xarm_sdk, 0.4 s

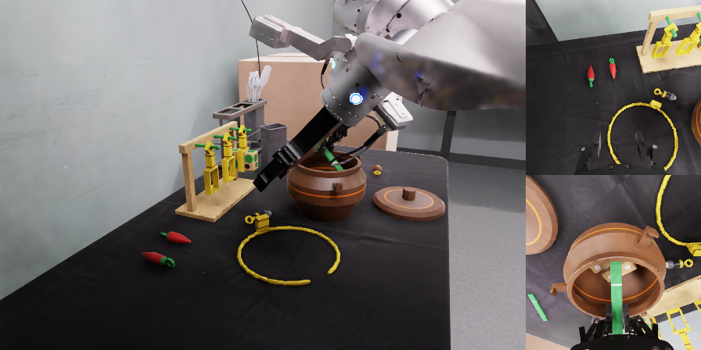R 483 -5 140, 25 -16 -95, 55 84 0, 13. L 480 249 172, 66 -7 -75, -10 -100 0, 49. Camera 275 695 364, 42 -83 -37, -90 -44 -2
right.set_servo_cartesian([482.9, -5.0, 140.1, -180.0, 17.6, 146.9])
right.set_gripper_position(158)
left.set_servo_cartesian([480.0, 249.0, 171.6, 179.9, -41.8, -5.4])
left.set_gripper_position(585)

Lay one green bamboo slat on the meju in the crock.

right.set_servo_cartesian([471.4, 2.3, 99.3, -179.9, 17.5, 147.0])
right.set_gripper_position(0)
left.set_servo_cartesian([480.0, 249.1, 171.4, 179.9, -41.9, -5.4])
left.set_gripper_position(593)
